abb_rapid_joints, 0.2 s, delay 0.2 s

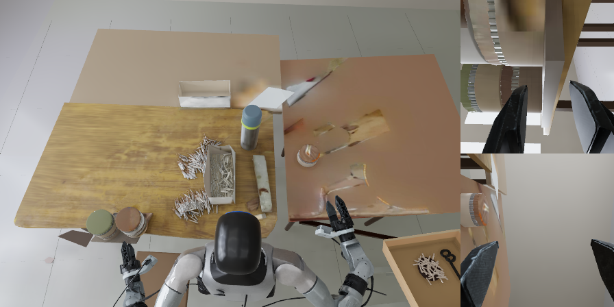R joints 42 -53 -43 -2 -27 -51 -17, 212 -313 170, 95 31 11, -10 -3 99, 79. L joints 65 36 25 5 40 -25 55, 57 397 41, 93 37 2, 2 1 -100, 33. Camera -107 21 1093, 46 2 -89, 5 -100 0
T_ROB_R: MoveAbsJ [42.3,-52.7,-42.9,-2.5,-26.8,-51.3,-17.4], vmax, fine, tool0;
T_ROB_R: g_MoveTo 79.1;
T_ROB_L: MoveAbsJ [65.0,35.7,25.1,4.5,40.4,-24.9,54.8], vmax, fine, tool0;
T_ROB_L: g_MoveTo 32.6;

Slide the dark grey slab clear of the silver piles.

T_ROB_R: MoveAbsJ [44.4,-53.4,-41.7,-2.1,-28.6,-51.0,-15.0], vmax, fine, tool0;
T_ROB_R: g_MoveTo 80.1;
T_ROB_L: MoveAbsJ [67.1,34.8,24.7,4.5,41.4,-25.7,55.6], vmax, fine, tool0;
T_ROB_L: g_MoveTo 33.6;
